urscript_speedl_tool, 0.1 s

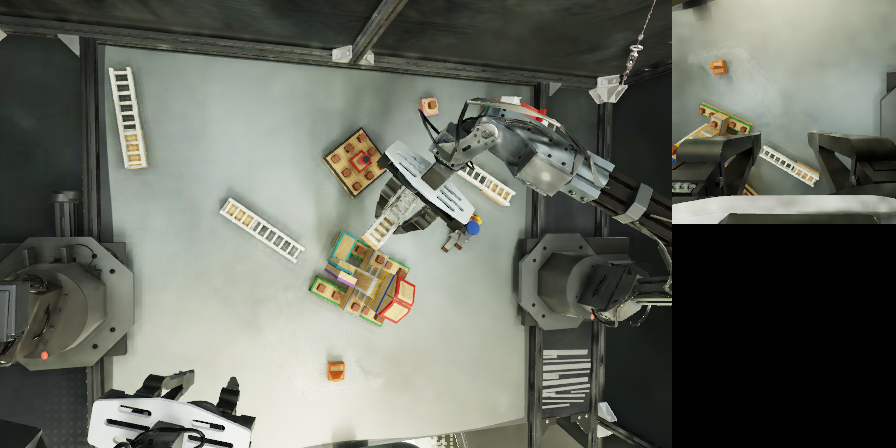R 231 579 -16, -22 82 -53, -71 24 67, 31. L -36 481 -207, 25 97 -6, -95 26 16, 42. Camera 711, 24 97 -4, 97 -24 0

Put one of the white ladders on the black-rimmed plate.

speedl(in_tool([-0.208, 0.122, -0.036, -0.60, -1.19, 0.25]), a=5) # right
rq_move(255) # right
speedl(in_tool([0.071, 0.143, 0.056, -0.47, -0.03, -0.55]), a=5) # left
rq_move(56) # left
